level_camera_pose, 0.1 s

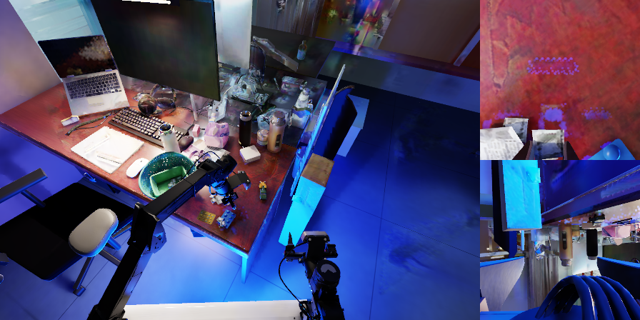R 223 751 303, -4 27 96, -100 -4 -3, 88. L -28 798 477, 30 95 12, 41 -1 -91, 18. Camera 839, 1 76 65, 100 -1 0
R556688326496527596400496497088 L493700369530595512541499409018

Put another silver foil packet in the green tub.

L481684376531592523554502416012
